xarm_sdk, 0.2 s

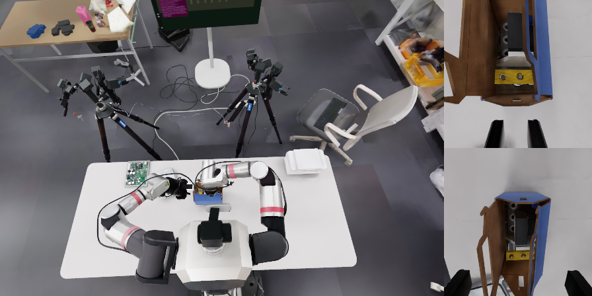R 318 26 251, 0 0 -100, -100 4 0, 88. L 318 172 177, -1 -50 -86, -100 3 -1, 20. Camera 8 -41 1442, 42 -1 -91, -4 -100 -1
right.set_servo_cartesian([317.9, 26.1, 251.2, 179.8, -0.1, -92.5])
right.set_gripper_position(848)
left.set_servo_cartesian([318.0, 171.9, 176.8, -179.6, -30.2, -92.1])
left.set_gripper_position(190)

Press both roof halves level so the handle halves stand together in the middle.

right.set_servo_cartesian([318.3, 25.7, 251.3, 179.9, -0.1, -92.5])
left.set_servo_cartesian([317.0, 172.9, 175.6, -179.7, -30.2, -91.8])
left.set_gripper_position(172)
